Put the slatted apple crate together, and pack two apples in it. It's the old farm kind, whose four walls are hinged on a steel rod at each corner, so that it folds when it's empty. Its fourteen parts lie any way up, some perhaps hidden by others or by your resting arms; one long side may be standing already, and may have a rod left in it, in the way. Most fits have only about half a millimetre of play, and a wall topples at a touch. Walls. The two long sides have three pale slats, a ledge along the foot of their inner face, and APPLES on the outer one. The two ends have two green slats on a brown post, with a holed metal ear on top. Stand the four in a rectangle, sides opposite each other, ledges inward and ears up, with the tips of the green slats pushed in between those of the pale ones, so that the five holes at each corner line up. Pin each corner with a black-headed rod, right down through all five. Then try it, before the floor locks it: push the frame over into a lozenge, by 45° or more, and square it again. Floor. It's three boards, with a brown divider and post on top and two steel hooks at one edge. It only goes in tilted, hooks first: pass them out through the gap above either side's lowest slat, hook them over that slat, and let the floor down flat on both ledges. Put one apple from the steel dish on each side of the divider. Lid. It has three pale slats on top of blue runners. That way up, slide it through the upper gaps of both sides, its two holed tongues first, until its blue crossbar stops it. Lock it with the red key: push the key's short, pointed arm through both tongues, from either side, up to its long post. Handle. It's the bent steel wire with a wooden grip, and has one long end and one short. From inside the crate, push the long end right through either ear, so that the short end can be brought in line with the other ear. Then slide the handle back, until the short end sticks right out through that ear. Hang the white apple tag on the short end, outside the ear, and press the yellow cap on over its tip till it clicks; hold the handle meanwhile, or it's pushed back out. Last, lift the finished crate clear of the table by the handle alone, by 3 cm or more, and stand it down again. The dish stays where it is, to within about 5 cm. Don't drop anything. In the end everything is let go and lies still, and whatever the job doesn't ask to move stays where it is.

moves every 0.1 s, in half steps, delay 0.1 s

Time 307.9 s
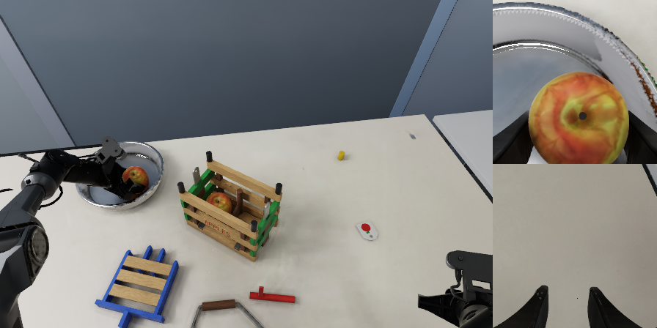C549 R600653299542579544590470467028 L422677388546577545568502427066

L532394506509504495490
L550374506511504493490
L564366501511504491490
L576368491509504489490
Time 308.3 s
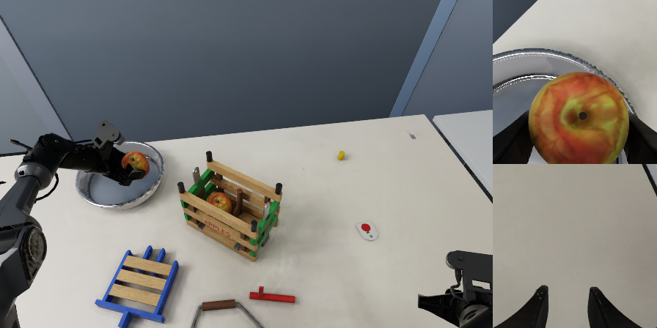C549 R600653299542579544590470467028 L426663390548573548569503427065

L580372483507504489490
L588380474504504486490
L594386467500502486490
L600398455496500485490
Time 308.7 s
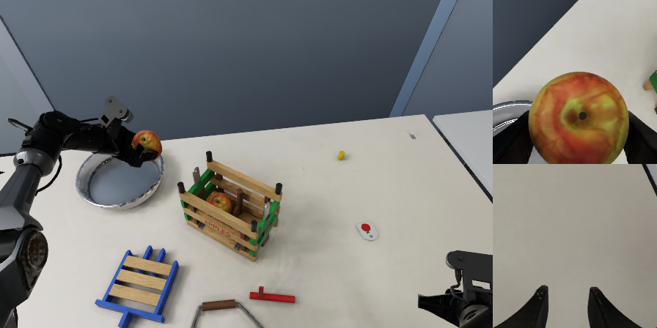C549 R600653299542579544590470467028 L441642389553568550568501427065

L607408448494498485490
L595430447489498487490
L585454445487498490490
L572470448485496492490
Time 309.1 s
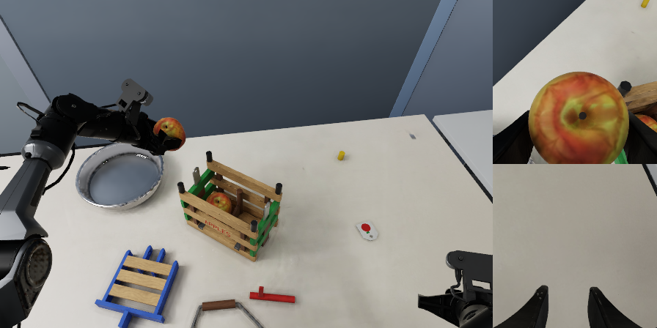C549 R600653299542579544590470467028 L459628382559565549568493427065

L545484463488496497490
L545490463488496499490
L551492458486494498490
L562494451482492498490
